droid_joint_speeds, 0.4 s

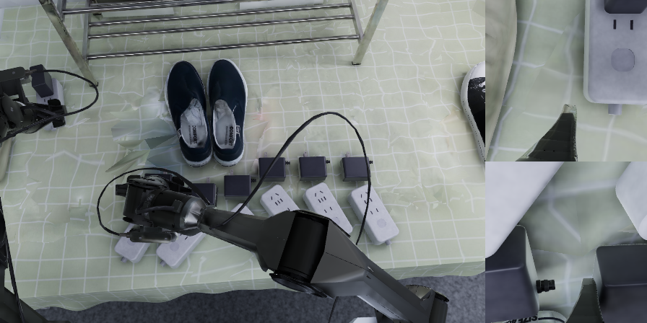R joints 64 136 -114 -25 60 -98, 295 150 38, 45 10 -89, 7 99 14, 56. L joints 13 108 -73 -6 30 4, 454 390 73, 46 8 -88, 18 -98 0, 74. Camera -3 -6 854, 39 -2 -92, -7 -100 0

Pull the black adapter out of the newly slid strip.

[0.00, -0.01, 0.01, 0.00, 0.00, 0.00, 0.50, 0.00, 0.00, 0.00, 0.00, 0.00, 0.00, 0.26]
